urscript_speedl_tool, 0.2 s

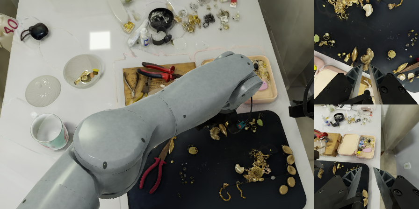R 361 696 338, -12 83 55, 98 1 20, 28. L 150 788 315, -1 100 -1, -82 -1 -57, 16. Camera 830, 0 90 43, 100 0 0

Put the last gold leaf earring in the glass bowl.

speedl(in_tool([0.000, 0.000, 0.000, 0.00, 0.00, 0.00]), a=5) # right
rq_move(169) # right
speedl(in_tool([0.001, 0.000, 0.001, 0.00, 0.01, 0.00]), a=5) # left
rq_move(223) # left
